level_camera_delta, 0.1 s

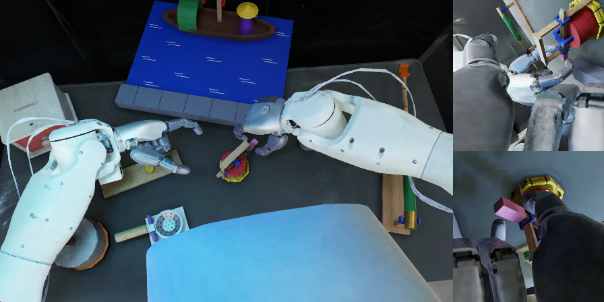R 65 729 301, -11 99 -8, 69 1 -72, 32, tips -43 -75 199, -39 -113 198, -20 -77 98, -1 -80 91, 17 -86 81. L -86 657 246, 76 56 -34, 19 30 93, 93, tips -63 48 198, -64 156 196, -20 75 101, 1 78 94, 18 84 83. Camera 791, 0 93 36, 100 0 0

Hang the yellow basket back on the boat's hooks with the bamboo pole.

R506485506500499500503i500501500m500500500 L500500500500500500502t500501500i500500500
